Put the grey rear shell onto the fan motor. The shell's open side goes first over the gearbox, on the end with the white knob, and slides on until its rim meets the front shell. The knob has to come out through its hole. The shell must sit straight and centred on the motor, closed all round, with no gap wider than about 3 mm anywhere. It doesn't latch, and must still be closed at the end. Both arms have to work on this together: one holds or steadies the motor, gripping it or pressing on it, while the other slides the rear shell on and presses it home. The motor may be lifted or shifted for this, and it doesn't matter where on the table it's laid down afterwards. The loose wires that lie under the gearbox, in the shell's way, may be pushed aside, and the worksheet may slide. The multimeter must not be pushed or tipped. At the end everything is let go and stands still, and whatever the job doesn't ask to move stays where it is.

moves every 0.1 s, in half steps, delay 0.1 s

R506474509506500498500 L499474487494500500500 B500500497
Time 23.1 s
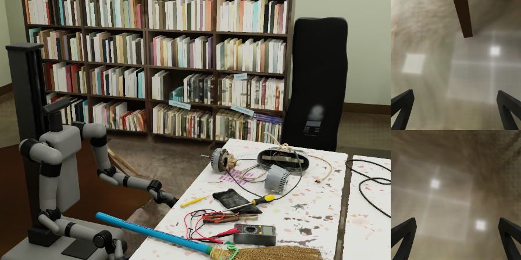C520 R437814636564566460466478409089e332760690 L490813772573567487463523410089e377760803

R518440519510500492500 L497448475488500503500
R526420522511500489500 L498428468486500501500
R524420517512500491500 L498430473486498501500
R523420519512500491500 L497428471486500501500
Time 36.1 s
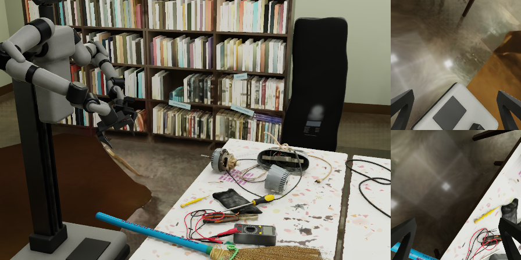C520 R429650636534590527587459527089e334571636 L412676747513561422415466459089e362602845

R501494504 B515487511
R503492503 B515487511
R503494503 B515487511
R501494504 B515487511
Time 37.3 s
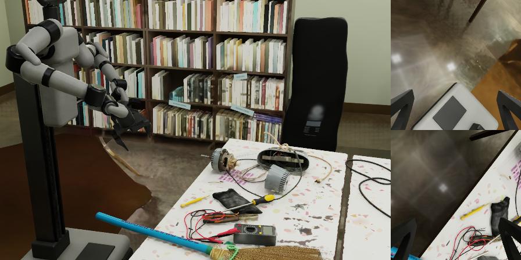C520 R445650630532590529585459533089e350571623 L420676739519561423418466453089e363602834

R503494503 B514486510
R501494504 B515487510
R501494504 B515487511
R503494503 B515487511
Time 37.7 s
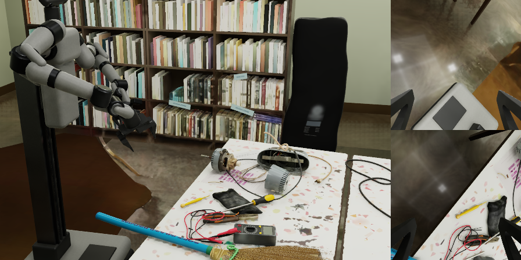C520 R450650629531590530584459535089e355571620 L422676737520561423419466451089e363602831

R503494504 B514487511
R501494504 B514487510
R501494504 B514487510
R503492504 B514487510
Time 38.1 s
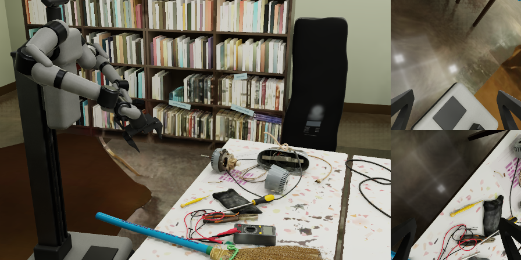C520 R454650628531590531583459537089e360571616 L425676735522561424421466450089e363602828

R503492504 B515487511
R503494504 B515486511
R501494504 B515486511
R501494504 B514486510
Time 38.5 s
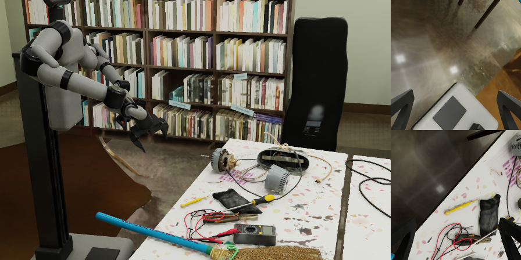C520 R460650626530590531583459539089e365571613 L427676733524561424422466448089e364602824

R503494504 B514487510
R503494504 B514487510
R503492504 B514487511
R503494504 B514487511
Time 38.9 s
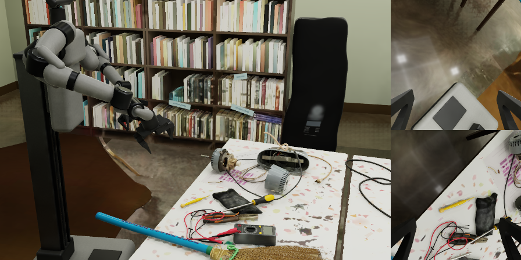C520 R465650625529590532582459541089e371571609 L430676731526561425423466446089e365602820

R501494504 B515486511
R501494504 B515487511
R502492504 B515486510
R502494504 B514487510
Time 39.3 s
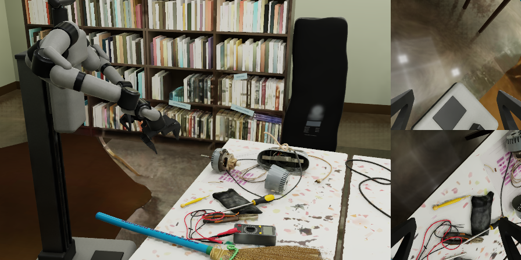C520 R471650624528590533581459543089e377571606 L433676729528561426424466444089e366602817

R500494504 B514486511
R500494504 B514487511
R502494504 B514487511
R502494504 B515487510
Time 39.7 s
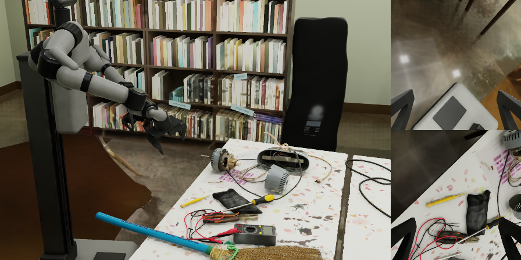C520 R476650623528590533580459545089e383571603 L436676727529561426426466442089e366602813

R500494504 B514486510
R500494504 B514486511
R502492504 B514486511
R502492504 B514486511
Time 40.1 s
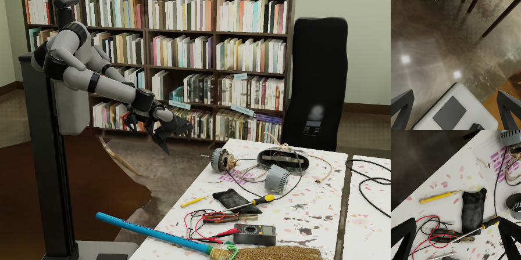C520 R481650622527590534579459547089e389571600 L439676725531561427427466441089e367602810

R502494504 B515487510
R502494504 B515487510
R500494504 B515487510
R500494504 B514487511
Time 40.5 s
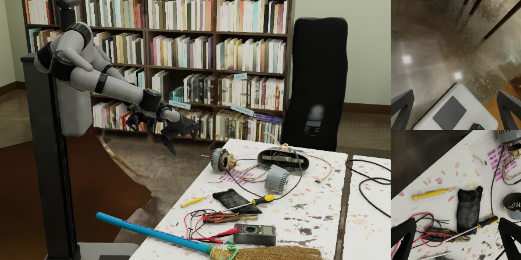C520 R487650621526590535577459548089e395571597 L442676724533561428428466439089e368602806

R502492504 B514486511
R502492504 B514486511
R502494504 B514486511
R502494504 B514487510
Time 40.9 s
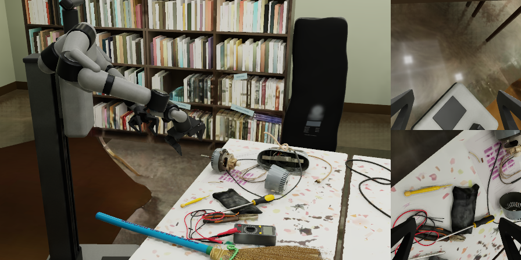C520 R492650621525590535576459550089e401571594 L445676722534561428430466437089e369602803

R500494504 B514487510
R500494504 B514487510
R502494504 B514487511
R502494504 B514486511
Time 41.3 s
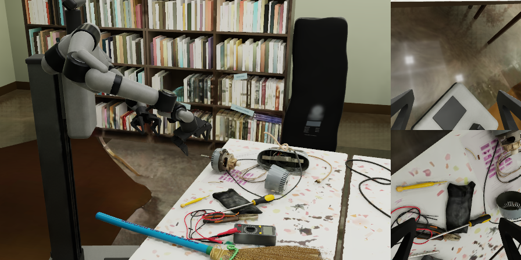C520 R497650620524590536575459552089e406571591 L448676720536561429431466436089e371602799

R502494504 B514486511
R500494504 B514486511
R500494504 B515486510
R502492504 B515487510
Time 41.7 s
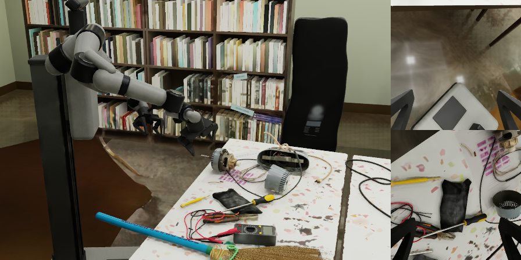C520 R502650620524590536574459553089e412571589 L450676719537561430433466434089e372602797

R502492504 B515487510
R500494504 B514487511
R500494504 B514487511
R502494504 B514486511
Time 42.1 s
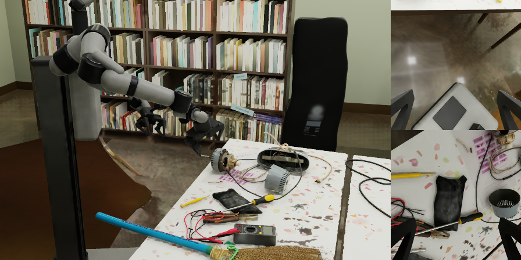C520 R507650619523590537573459555089e418571587 L454676717539561431434466433089e373602793

R502494504 B514486511
R502494504 B514486510
R502492504 B514486510
R500494504 B514487510
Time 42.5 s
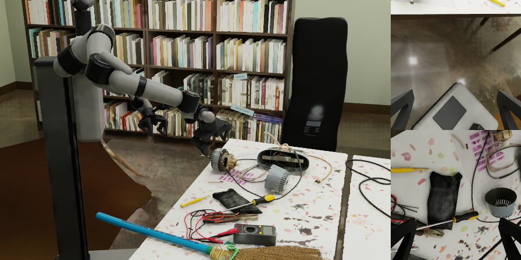C520 R513650619522590537571459557089e425571584 L457676716541561432436466431089e374602789

R500494504 B514487511
R502494504 B514487511
R502492504 B514486511
R500494504 B514486510
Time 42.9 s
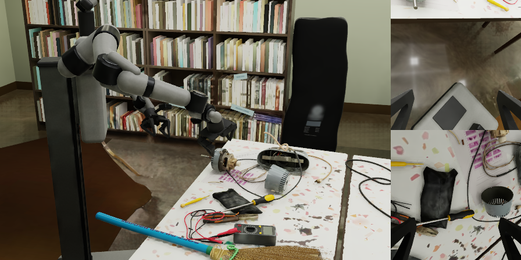C520 R518650619521590538570459558089e430571583 L460676715542561433437466430089e376602787

R500494504 B514486510
R502492504 B514486510
R502494504 B514487511
R502494504 B514487511
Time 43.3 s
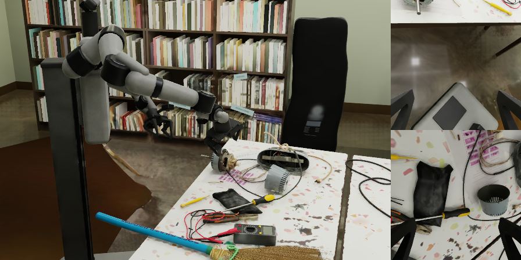C520 R524650619520590538569459560089e437571580 L463676713544561434439466428089e377602783

R502494504 B514487511
R499494504 B514486511
R499494504 B514486510
R501492504 B514486510
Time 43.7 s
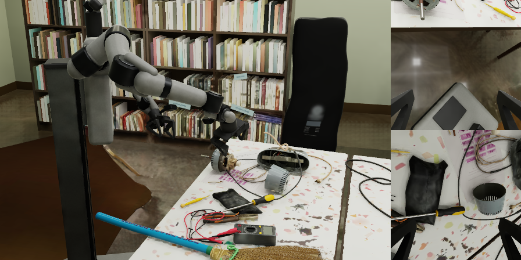C520 R529650620519590539567459562089e443571579 L466676712545561435441466427089e379602780

R501492504 B514486510
R499494504 B514487511
R499494504 B514487511
R501494504 B514487511
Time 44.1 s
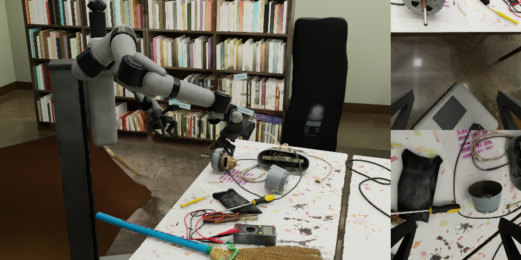C520 R534650620518590539566459563089e449571577 L469676711547561436442466426089e381602777

R501494504 B514486511
R499494504 B514486510
R499494504 B514486510
R501492504 B514486510
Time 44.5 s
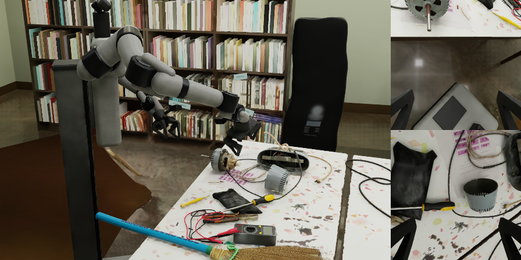C520 R540650621517590540564459565089e456571576 L473676710548561437444466424089e382602774

R501492504 B514487511
R501494504 B514487511
R501494504 B514487511
R501494504 B514486511
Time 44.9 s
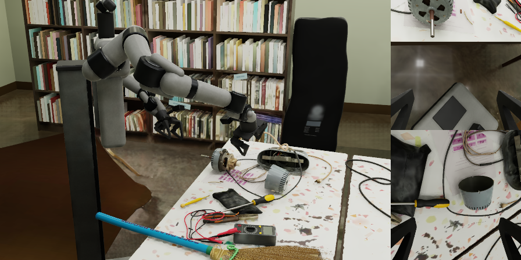C520 R545650621516590540563459566089e462571575 L476676709550561438446466423089e384602771

R501494504 B514486510
R499494504 B514486510
R499494504 B514486510
R501494504 B514487511
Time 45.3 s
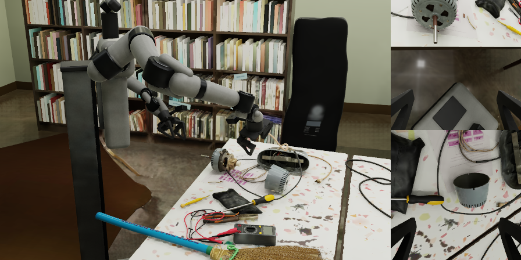C520 R551650622515590541561459568089e469571573 L480676708551561439448466422089e386602767

R501494504 B514487511
R499494504 B514487511
R499494504 B514486511
R501492504 B514486510
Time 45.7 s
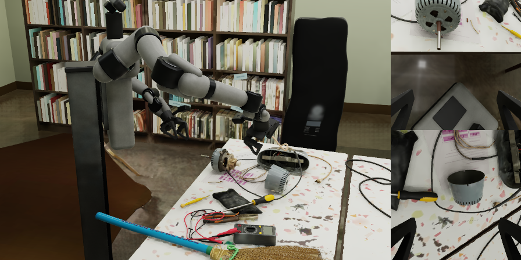C520 R556650623514590541559459569089e476571572 L483676708553561441450466420089e388602765

R501492504 B513486510
R501494504 B513486510
R501494504 B513486511
R499494504 B514486511
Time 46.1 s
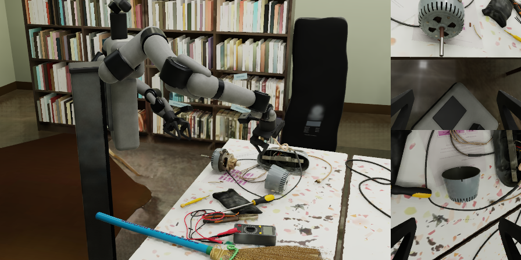C520 R561650624513590541558459570089e482571571 L486676707554561442452466419089e390602762

R499494504 B514487511
R501492502 B514487511
R501494504 B514487510
R499494504 B514486510
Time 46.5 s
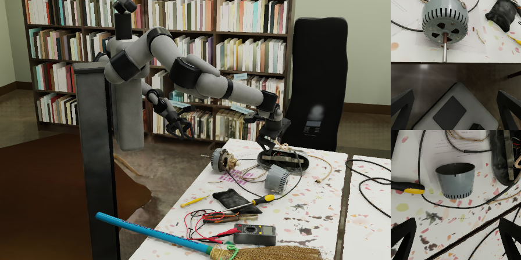C520 R567650625512590542556459572089e489571571 L490676706555561443454466418089e392602759

R499494504 B514486510
R501492504 B514486511
R501492504 B514486511
R499494504 B514486511
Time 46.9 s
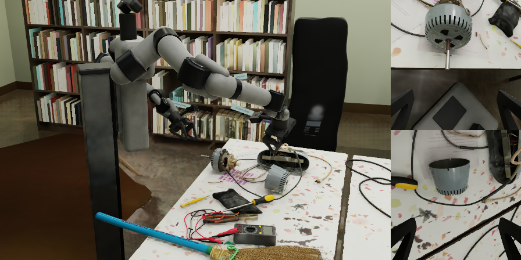C520 R572650626512590542555459573089e495571570 L493676705557561444455466417089e395602756

R499494504 B514486510
R501494504 B514487510
R501494504 B513487510
R499496504 B513487511
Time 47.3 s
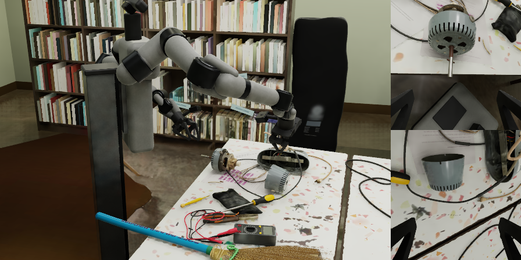C520 R577650627511590542553459574089e501571570 L496676705558561446457466416089e397602753

R499496504 B513487511
R499494504 B510490508
R499494502 B506493504
R501494503 B503496501
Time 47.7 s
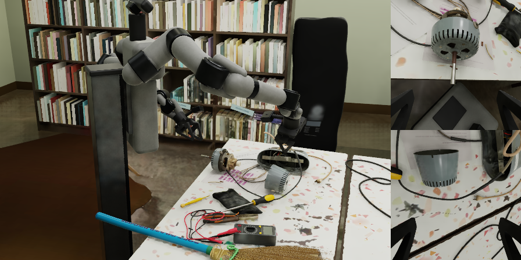C520 R581650629510590542551459575089e507571570 L499676705559561447459466415089e398602751

R501496503
R499496502
R499496502
R499524504503498499500 L498508499499500497460
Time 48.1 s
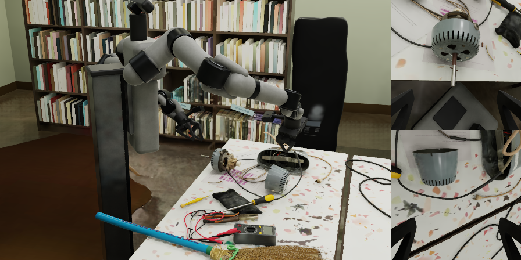C520 R582650629510590542551459575089e507572570 L500676704559561447459466415089e399601751

R498554506 L499516497498502495460
R493574508503496503500 L499524504500502496470e526488516
R489576511503494503500 L506520511504502495491e508506501
R496566511 L513512511501500492500
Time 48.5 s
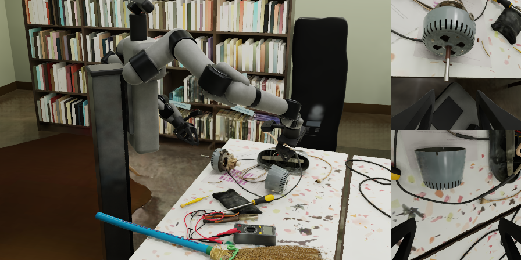C520 R581661629509590543549459576089e509577571 L497681702558559444457464417044e402600753

R500550511 L515506510499498491500
R498540510504498501500 L508508507
R499520508 L504504501e516492508
R500516506 L505504504501500498500e522484515
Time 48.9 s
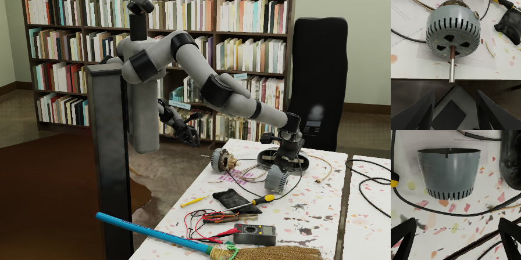C520 R580672630507590544549458577089e511586574 L498683701561555443457463418044e401604750

R502516507 L509502516504502495500
R502518505 L509502514
R496518505 L502504505
R499512504502498501500 L499504502e509496504
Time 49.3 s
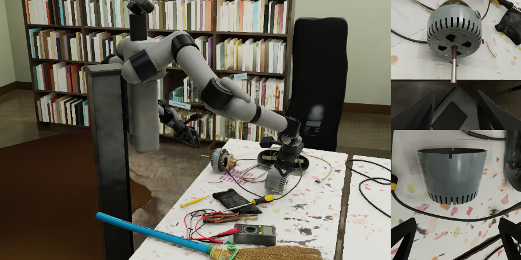C520 R581676630507590544548458577089e511589575 L499684702562555444455465417044e403603752

R500510504 L499506504e512492507
R502510505 L505504508
R500512506 L508502512504500495500
R500508504 L504502506
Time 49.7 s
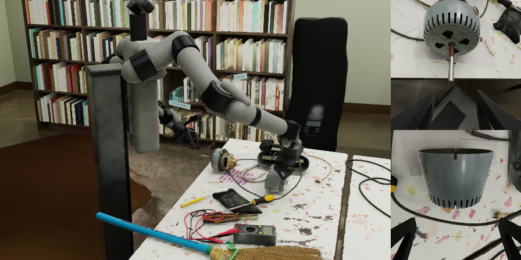C520 R581678630507590544548458577089e511590576 L498685702561555443455465418044e404603752

L503500503
R501494503 Le507494505
R501494503 Le509492505
R501494503 L505498508
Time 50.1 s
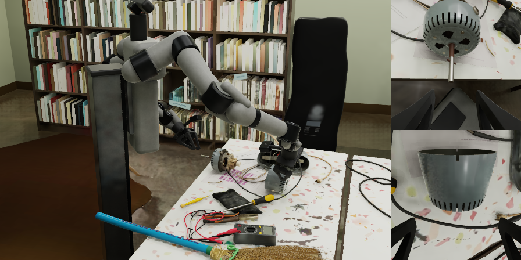C520 R581679631507590544548458577089e511591577 L497685701561554442455464418044e404603752

R501496503 L506498511
R501496503 L503500508
R501496503 L502500507
R501494503 L502500507
R501494503 L502500507
R502496501 L502500507
R502496501 L502500507
R501496503 L502500507
R501496503 L502500507
R501494503 L502500507
R501496503 L500500504
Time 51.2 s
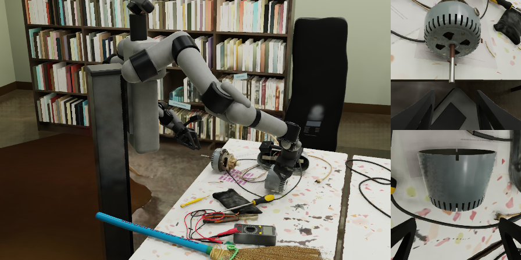C520 R581679631507589544548458577089e511591577 L498685702562554443455465418044e404603752

R502496501
R502496501
R501496503
R502508507 L511506494
R503522514 L520514488
R499534519 L524514482
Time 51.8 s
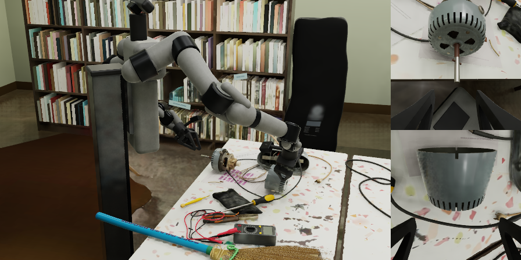C520 R582681631508590544548458577089e512593578 L500687702562555445455467417044e404606750

R496536522 L521512478
R500532522 L520512482
R503528520 L517510483e511522487
R502516516 L511504487e512508496
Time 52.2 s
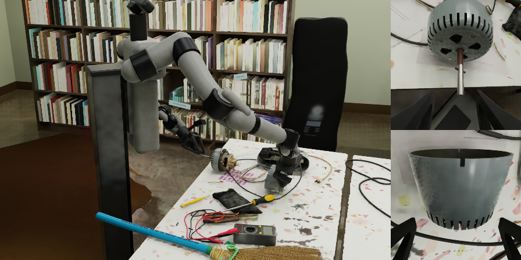C520 R581688634507590544548458577089e513598582 L503690699562555444455467417044e403613746

R499514514 L514500492498500499483
R502512511 L514500492498500499482
R502512511 L509502488497500501491
R500508511 L502502490
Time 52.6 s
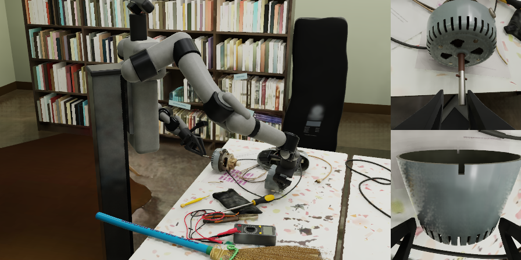C520 R582691636507589544548458577089e513601585 L506691698563554444455467417025e405615745

R501506509 L502500490
R502508507 L502502490
R500508506 L502502490
R499508508 L501500492499502502474e509496504
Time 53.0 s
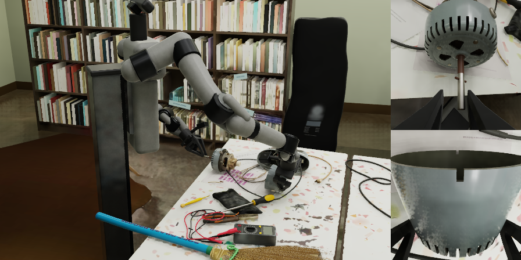C520 R582694637507589544548458577089e514603587 L506692698563554444456466417025e405616744

R501508509 L500498494499502502474e510494506
R499504508 L503496499500500500488
R497500507 L500498500498500499493
R499498504500500500460 L500498500498500499492
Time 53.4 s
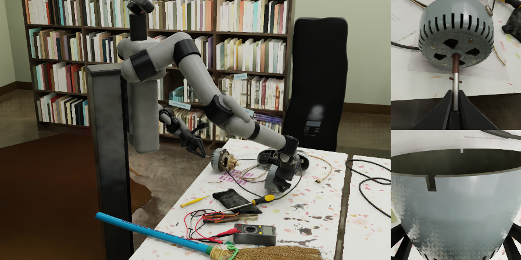C520 R582695638507589544548458577089e514604588 L506692696562554443455465418008e406616744

R499498502500500500460 L501498498500500500492
R500498500500500500460
R499498502500500500460
R499498502500500500460
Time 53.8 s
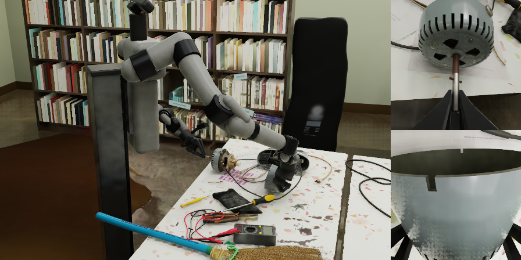C520 R582695638507589544548458577089e514603587 L506692696562554443455465418008e406616744

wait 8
R497480501 L497500503496502494492
R497464503501502498490 L495504507492504488492
R494460498497504497490 L496504509491506486492
R495464492494506498490 L498504510492506486492
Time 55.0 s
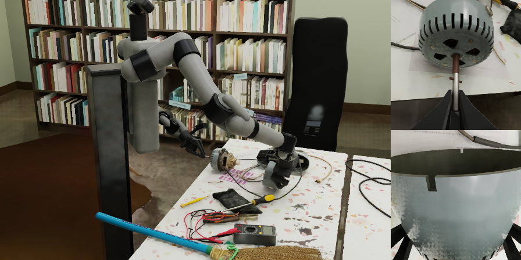C520 R580691640508589546547456577089e513601584 L506693697563550441451466420008e406617744

R482468502493510495490 L499504508491508486492
R475468510493512491490 L500504511490510487492
R456470519489514489490 L501502513492514488492
R452476520486520486490 L499504514492518488492
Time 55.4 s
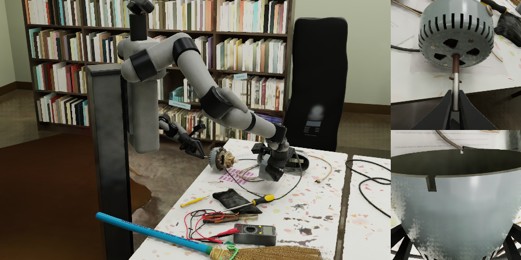C520 R575684644518590539551457575089e509594576 L505695699562540433442466426008e406619742

R445478526488520487490 L500504517493520491492
R447482525489520485490 L502502516494518493492
R451486522487520484490 L503500514495516496492
R449490521485518488490 L504500512497514497492
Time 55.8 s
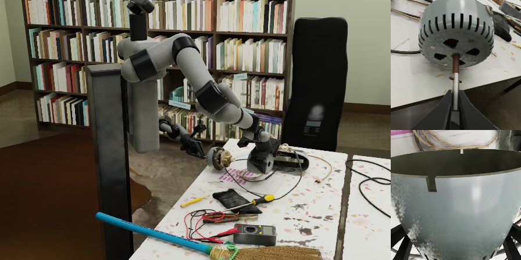C520 R564680650533590529557456570089e506591572 L505696701555534424432466436008e409622741

R449490525487518489490 L504498512499512497492
R452488531488518487490 L504498512499510497492
R452492535492512493490 L503498510499508497492
R456494535497506497490 L502498507
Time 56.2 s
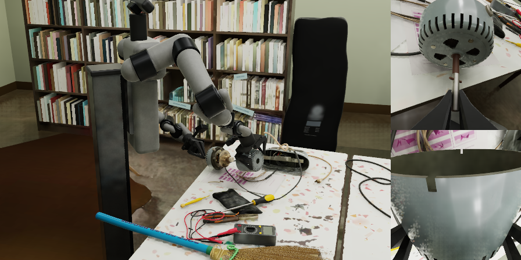C520 R555679655542589518561458567089e505594574 L506696702550533420427466441008e411623741

R481496516 L500498504500504500492
R485500516 L500498504
R482504514 L500496504
R479506520 L499496504
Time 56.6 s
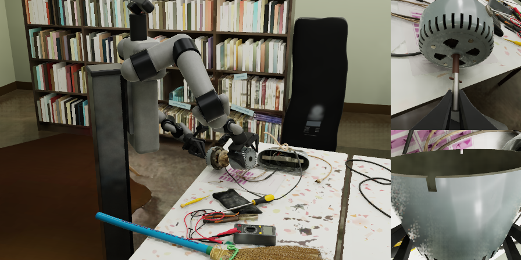C520 R549679660544588517561457566089e506598576 L506696703548533419426466442008e412623741

R489502511 L499496504
R495502507 L499496502
R496506505 L501496503
R493508508 L501496503
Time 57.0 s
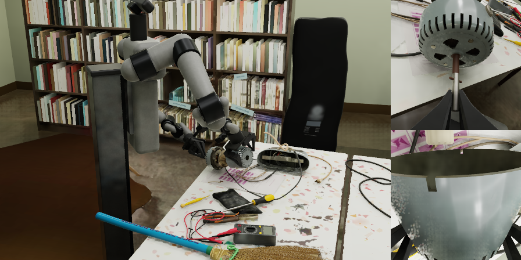C520 R547680662544588517561456566089e506600578 L506696703548533419426466442008e412623741

R493508508 L499496504
R493508506 L499496504
R492508505 L499496502
R495504502 L501496503
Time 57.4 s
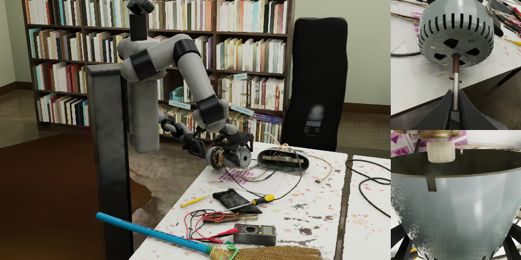C520 R546681664544588517561456566089e506602580 L506696703548533419426466442008e412623741

L501496503
R502502494 L499496504
R501502496 L499496504
L501496503
